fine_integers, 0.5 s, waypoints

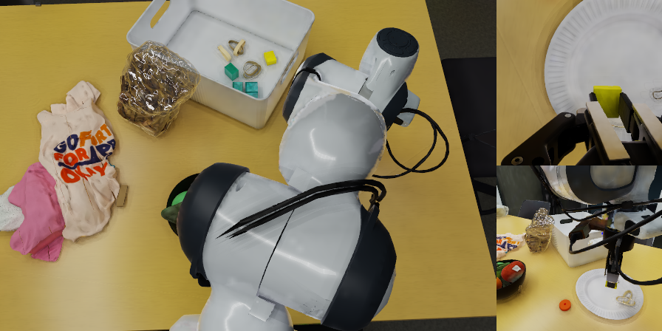R 435 -305 91, 1 0 -100, 99 15 1, 26. Camera -2 -5 1014, 40 -5 -92, -14 -99 0
43462,-30507,9110,20466,23729,126,2627

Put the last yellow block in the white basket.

42932,-30139,9594,20596,23754,-14,0
